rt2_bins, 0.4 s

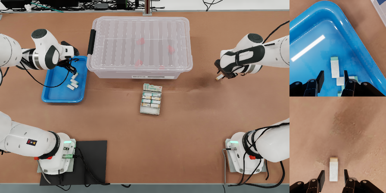R 435 -463 43, -1 4 -100, 80 60 2, 42. L 448 496 66, -1 -2 -100, -57 -82 2, 42. Camera -82 21 1040, 35 1 -94, 0 -100 -1

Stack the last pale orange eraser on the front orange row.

0 128 128 122 126 128 123 136 128 128 128 128 128 128 136
